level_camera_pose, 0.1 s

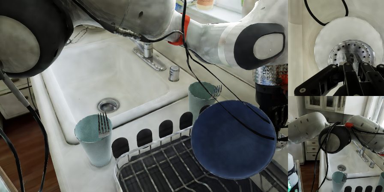R 339 422 323, 20 93 -32, -87 2 -50, 11. Camera 486, 0 64 77, 100 0 0
R585606331520593468413502450011

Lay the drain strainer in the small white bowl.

R587613328522592468413504451000
